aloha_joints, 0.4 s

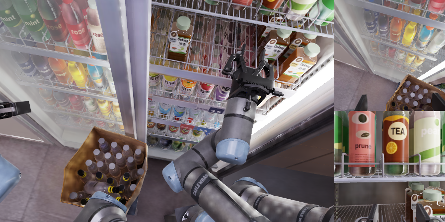R joints -65 -74 -145 50 38 -8, 448 -386 176, 88 -46 11, -46 -89 0, 54. L joints -44 -54 -110 -85 69 41, 379 278 139, 49 -1 -87, 1 -100 1, 88. Camera 85 -12 695, 38 -16 -91, -19 -98 9
[-0.767, -0.939, -1.928, -1.483, 1.208, 0.717, 1.00, -1.127, -1.299, -2.534, 0.867, 0.662, -0.146, 0.62]

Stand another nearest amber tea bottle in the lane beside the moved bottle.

[-0.767, -0.939, -1.928, -1.483, 1.208, 0.717, 1.00, -1.255, -1.270, -2.552, 0.834, 0.773, -0.118, 0.62]
